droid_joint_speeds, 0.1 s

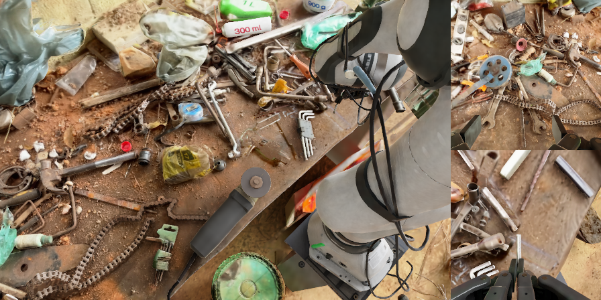R joints -35 2 -15 -159 3 162 13, 250 -623 81, 2 -2 -100, -92 -40 -1, 6. L joints 9 -63 5 -164 -2 127 10, 345 384 396, 46 0 -89, 4 -100 2, 89. Camera 69 9 970, 30 -28 -91, -68 -73 0

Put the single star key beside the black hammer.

[-0.11, 0.31, -0.07, 0.29, 0.24, 0.00, -0.03, 0.99, 0.00, 0.00, 0.00, 0.00, 0.00, 0.00, 0.00, 0.00]
